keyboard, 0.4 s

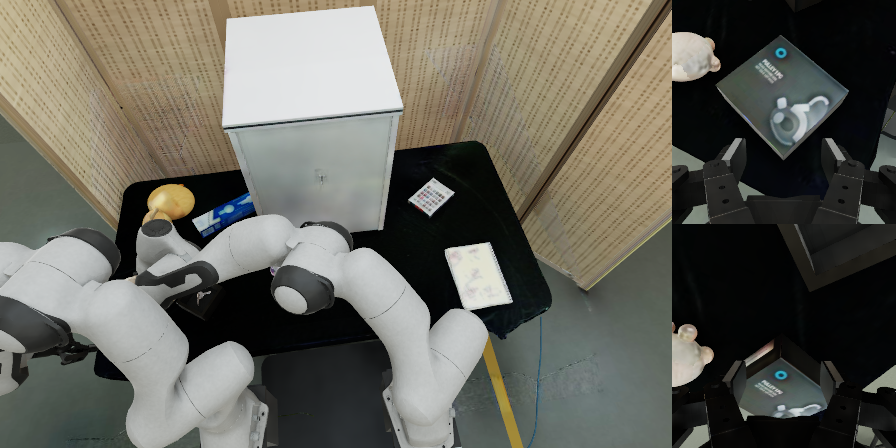R -566 1104 413, -35 90 -24, 58 1 -82, 56. L -713 1101 311, 47 82 32, 56 0 -83, 56. Camera 1191, -2 85 52, 100 2 0

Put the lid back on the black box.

L> f1
